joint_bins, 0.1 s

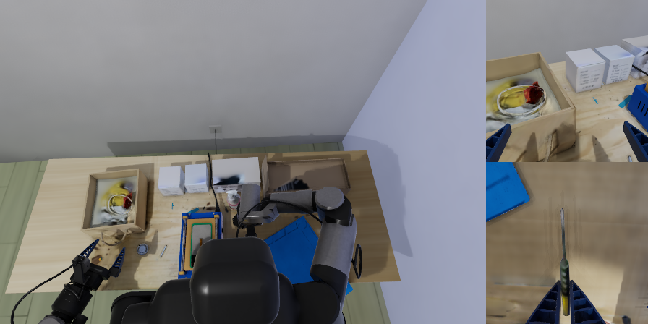R joints -79 -45 88 -104 106 -70 -13, 323 -79 52, 0 0 -100, -8 100 0, 7. L joints 29 14 54 -108 -69 -75 -14, 242 421 196, 91 -34 -25, -34 -94 3, 101. Camera 32 -46 1205, 45 -3 -89, -7 -100 -1

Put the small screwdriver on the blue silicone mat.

129 122 131 120 131 130 116 0 128 128 128 128 128 128 128 255
